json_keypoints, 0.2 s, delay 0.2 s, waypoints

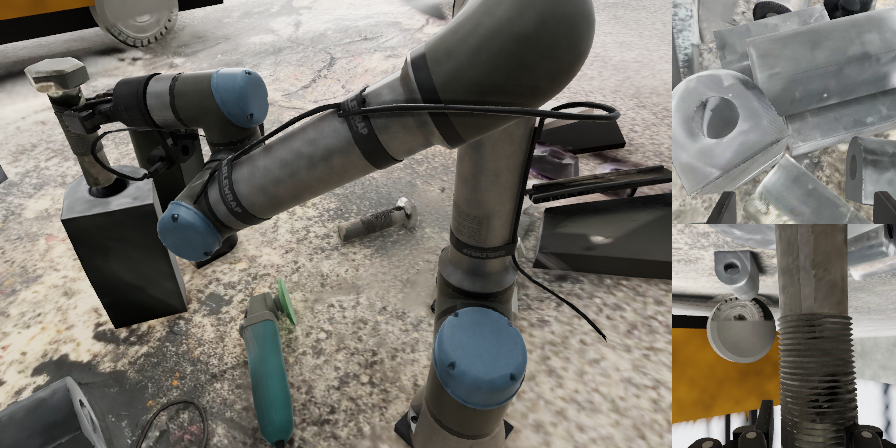R 625 -157 431, 84 49 -20, -50 86 0, 41. L 368 455 415, 44 0 -90, 2 -100 1, 88. Camera -113 -16 713, 57 -54 -63, -69 -72 0
{"right": {"points": [523.4, -215.9, 455.6, 640.1, -182.7, 430.9, 609.5, -130.3, 431.2]}, "left": {"points": [315.6, 455.1, 522.6, 369.5, 401.2, 415.6, 367.5, 508.7, 414.3]}}

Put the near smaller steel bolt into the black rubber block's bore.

{"right": {"points": [521.7, -215.6, 446.6, 628.5, -165.6, 422.1, 617.8, -147.2, 422.3]}}
